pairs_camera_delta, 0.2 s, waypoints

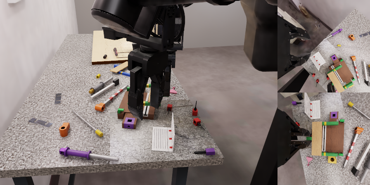R 108 -3 883, 3 88 48, 13 -47 87, 16. L 20 46 578, -1 87 50, 65 -37 66, 61. Camera 499, 0 -88 -48

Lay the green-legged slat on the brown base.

R: position x=-5 y=+3 z=+0 rotation rx=+0.6 ry=-0.7 rz=+0.3 grip=-16 | L: position x=+0 y=+0 z=+0 rotation rx=+0.0 ry=+0.1 rz=+0.0 grip=-1
